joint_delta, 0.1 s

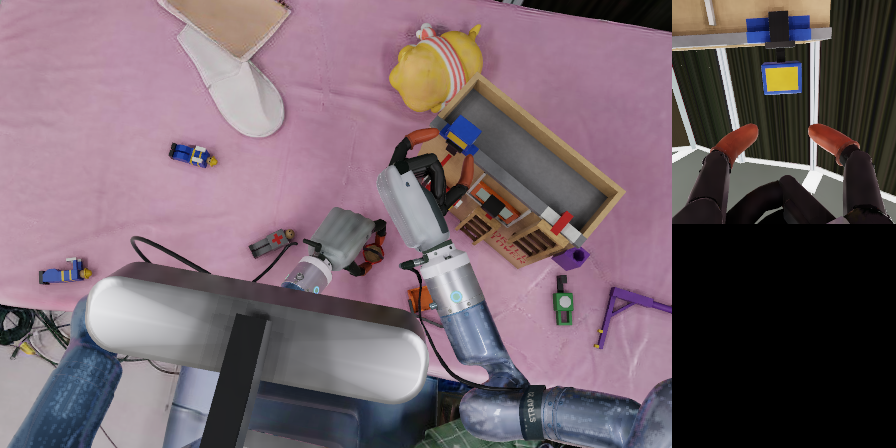R joints 62 -62 11 -123 -51 75 -122, 487 -129 373, 88 -46 -4, 47 88 6, 44, tips 29 97 122, 23 133 140, 4 69 73, -14 77 67, -32 79 67. L joints -75 -119 -11 -72 20 63 28, 385 -70 35, -9 -49 -87, 97 -24 4, 33, tips -17 93 119, -3 123 150, 7 71 81, 25 77 72, 45 80 77. Camera 228 -36 1111, 18 4 -98, 20 -98 0

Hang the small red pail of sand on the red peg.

R479462476497462516488507i500500500l500500500 L501518499473495507506516t500497504i500503501r500500500
